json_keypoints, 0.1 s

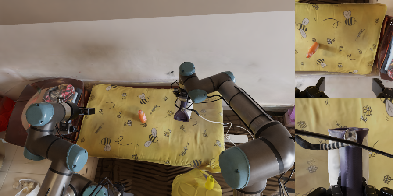R 582 -18 627, 0 0 -100, 19 98 0, 34. L 368 461 902, 46 0 -89, 1 100 1, 87. Camera 19 20 1687, 46 16 -87, 9 -99 -13
{"right": {"points": [581.1, -17.9, 747.2, 576.3, -44.2, 627.1, 586.8, 8.7, 627.3]}, "left": {"points": [312.8, 460.4, 1008.3, 369.0, 514.1, 902.4, 367.4, 407.3, 901.3]}}

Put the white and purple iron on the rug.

{"right": {"points": [584.2, -34.1, 748.4, 582.9, -43.9, 628.4, 586.1, -24.0, 628.4]}, "left": {"points": [312.9, 460.4, 1008.3, 369.0, 514.5, 902.4, 367.5, 406.9, 901.3]}}
